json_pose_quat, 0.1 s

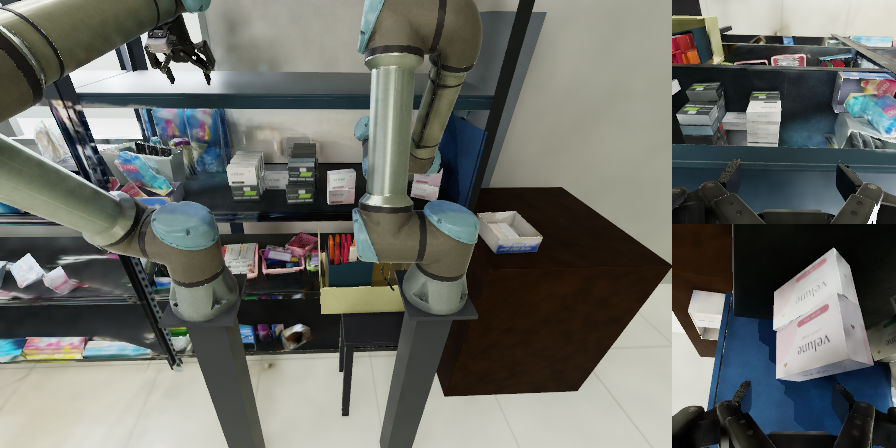R 476 -396 261, 24 -84 -48, 97 26 2, 75. L 366 334 541, 47 -1 -88, 0 100 -1, 88. Camera -565 3 697, 84 -5 -54, -5 -100 2
{"right": {"position": [0.476, -0.396, 0.261], "rotation": [0.408, 0.527, 0.681, -0.304], "gripper": 0.075}, "left": {"position": [0.366, 0.334, 0.541], "rotation": [0.244, -0.004, 0.970, -0.006], "gripper": 0.088}}

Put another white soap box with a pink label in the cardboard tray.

{"right": {"position": [0.502, -0.379, 0.266], "rotation": [0.379, 0.576, 0.643, -0.333]}}
